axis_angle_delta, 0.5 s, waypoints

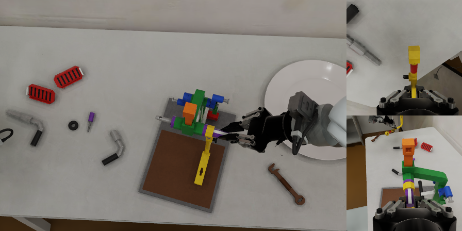R 469 -83 238, 14 69 -71, 98 -21 -1, 18. L 536 588 62, 52 41 -75, -65 76 -3, 12. Camera 113 -1 1092, 42 3 -91, 8 -100 0

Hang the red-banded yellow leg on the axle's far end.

right position: 0.0 0.0 0.0; gripper: 0.0
left position: -0.7 -10.1 1.7; rotation: -0.88 -0.22 0.43 34.1; gripper: 0.0
